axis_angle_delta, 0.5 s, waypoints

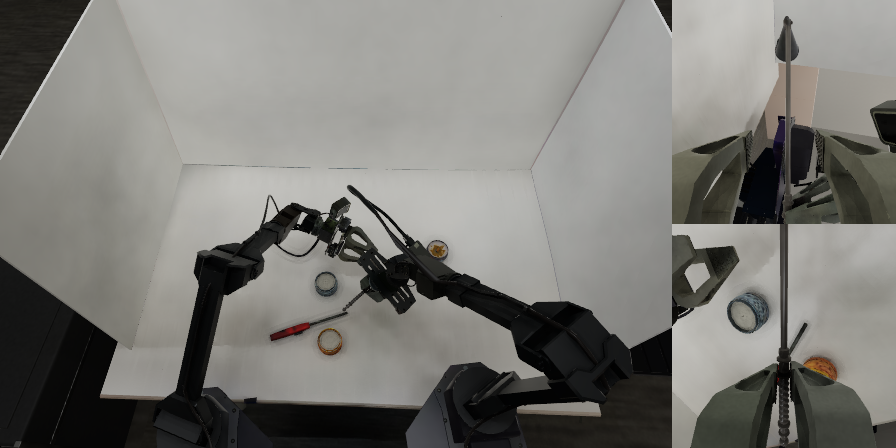R 265 -92 164, 22 35 -91, -74 -55 -39, 8. L 363 -113 150, -50 -84 -21, -4 -22 97, 45. Camera -104 -4 1067, 52 -3 -85, -9 -100 -2

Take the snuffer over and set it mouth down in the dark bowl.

right position: 0.0 0.0 0.0; gripper: 0.0
left position: -3.2 -5.4 -1.2; rotation: 0.95 0.02 -0.31 1.2; gripper: 4.6
